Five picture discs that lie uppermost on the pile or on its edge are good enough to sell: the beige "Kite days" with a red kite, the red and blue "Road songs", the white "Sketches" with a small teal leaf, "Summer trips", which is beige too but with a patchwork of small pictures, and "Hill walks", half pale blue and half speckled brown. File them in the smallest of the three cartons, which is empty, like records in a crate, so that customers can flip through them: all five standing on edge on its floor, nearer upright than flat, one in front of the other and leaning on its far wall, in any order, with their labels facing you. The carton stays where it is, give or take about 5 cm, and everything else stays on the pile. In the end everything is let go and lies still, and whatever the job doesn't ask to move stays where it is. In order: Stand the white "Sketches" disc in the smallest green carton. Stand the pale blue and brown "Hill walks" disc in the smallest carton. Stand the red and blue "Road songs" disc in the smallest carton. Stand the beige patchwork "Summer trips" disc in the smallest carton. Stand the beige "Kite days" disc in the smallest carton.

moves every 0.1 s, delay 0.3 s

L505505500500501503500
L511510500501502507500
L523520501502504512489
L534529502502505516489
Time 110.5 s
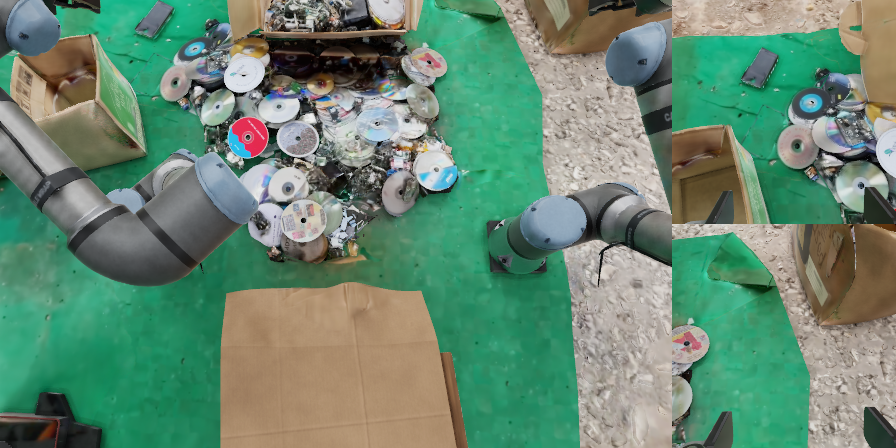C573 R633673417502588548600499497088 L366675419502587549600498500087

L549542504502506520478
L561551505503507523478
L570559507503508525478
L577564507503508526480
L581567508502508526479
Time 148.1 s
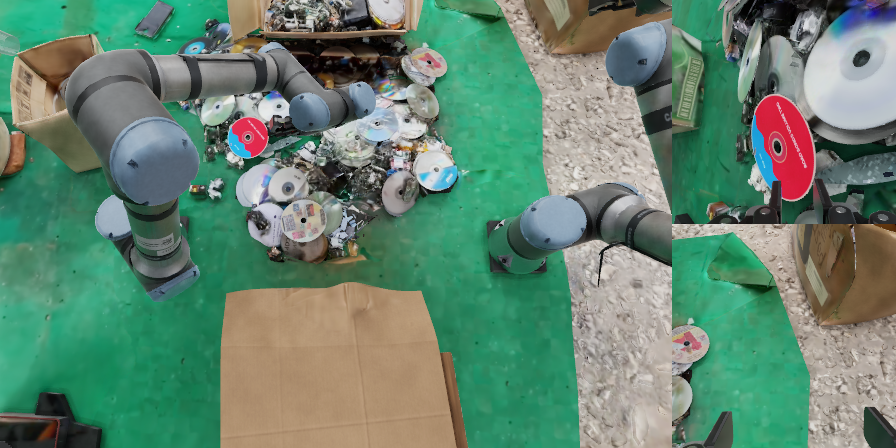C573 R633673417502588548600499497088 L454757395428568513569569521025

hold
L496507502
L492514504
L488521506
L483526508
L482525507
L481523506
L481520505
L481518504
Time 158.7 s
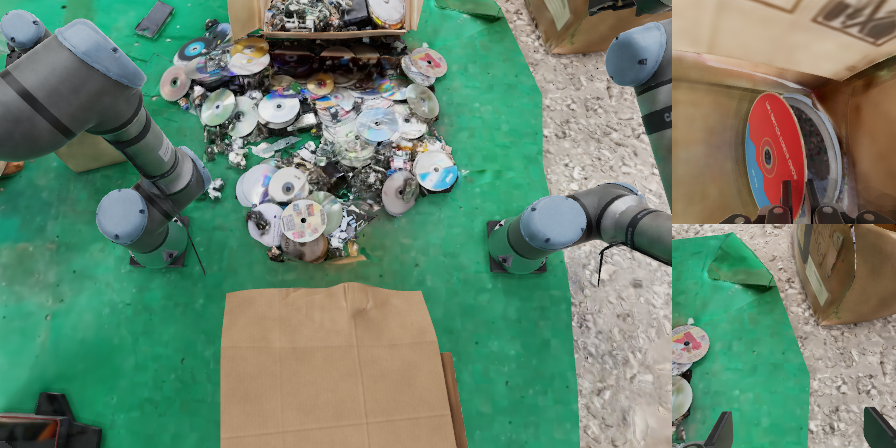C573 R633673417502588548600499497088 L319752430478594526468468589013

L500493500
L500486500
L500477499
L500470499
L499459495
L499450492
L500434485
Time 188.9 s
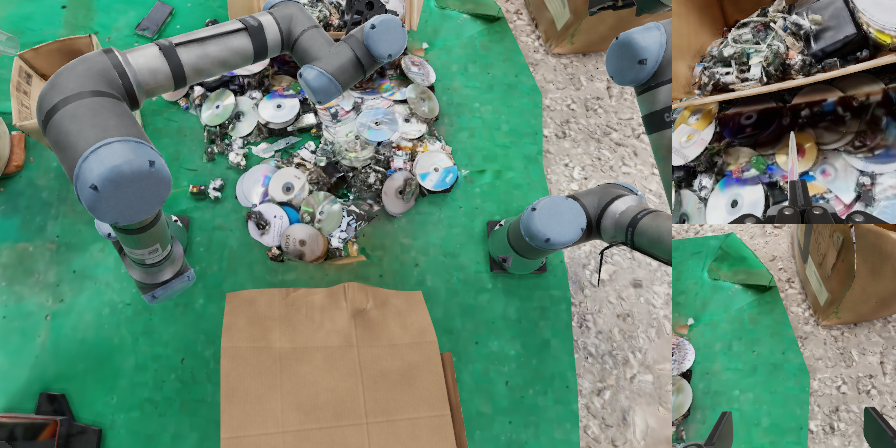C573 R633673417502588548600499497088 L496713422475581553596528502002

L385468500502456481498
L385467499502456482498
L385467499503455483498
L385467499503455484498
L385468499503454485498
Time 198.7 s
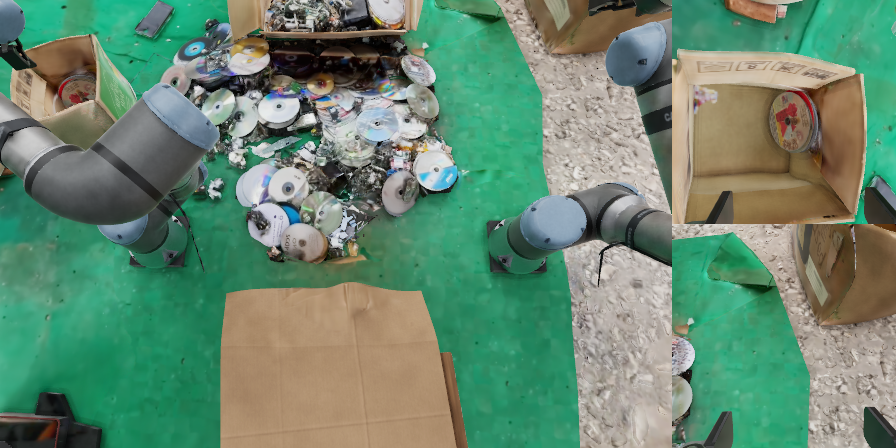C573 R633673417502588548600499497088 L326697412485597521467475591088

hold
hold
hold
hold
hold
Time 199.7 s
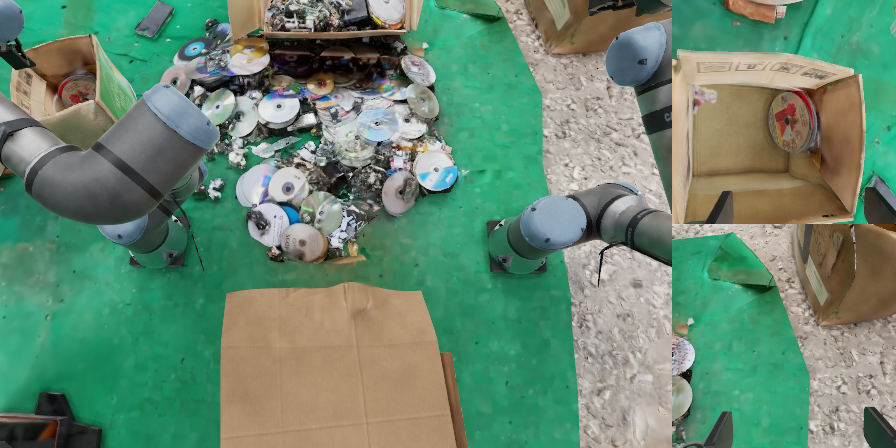C573 R633673417502588548600499497088 L326696413485597521467475591088

hold
hold
hold
hold
hold
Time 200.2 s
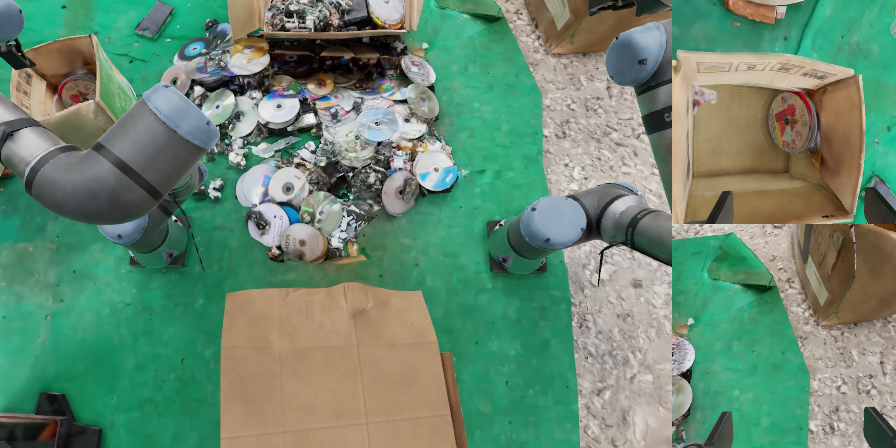C573 R633673417502588548600499497088 L325696413485597521467475591088

done
